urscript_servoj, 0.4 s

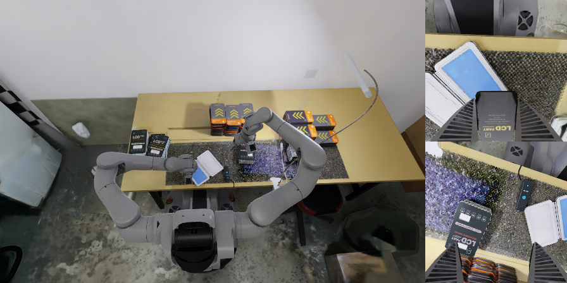R joints 18 -63 -104 -101 -34 64 52, 512 -248 202, 20 6 -98, -29 96 0, 119. L joints 6 41 108 -127 43 7 -78, 442 56 69, 36 2 -93, -5 100 1, 65. Camera -170 -43 1379, 53 -3 -85, -5 -100 1
servoj([0.3194, -1.0989, -1.8218, -1.7597, -0.5960, 1.1215, 0.9113]) # right
rq_move(1) # right
servoj([0.0996, 0.7218, 1.8774, -2.2144, 0.7460, 0.1230, -1.3562]) # left
rq_move(116) # left

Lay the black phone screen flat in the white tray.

servoj([0.3237, -1.0996, -1.8217, -1.7473, -0.6026, 1.1339, 0.9022]) # right
rq_move(2) # right
servoj([0.0413, 0.5703, 1.9273, -2.1449, 0.6698, 0.3025, -1.3695]) # left
rq_move(131) # left
